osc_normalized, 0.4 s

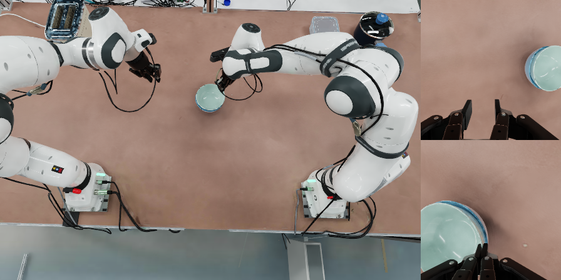R 433 -63 82, -17 23 -96, 57 -77 -29, 4. L 405 233 201, -4 -29 -96, -15 -95 29, 36. Camera -155 -12 1124, 30 0 -95, 3 -100 1

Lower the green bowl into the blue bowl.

[0.001, 0.004, -0.005, 0.004, 0.011, 0.012, 1.00, 0.000, 0.000, 0.000, 0.000, 0.000, 0.000, 0.20]
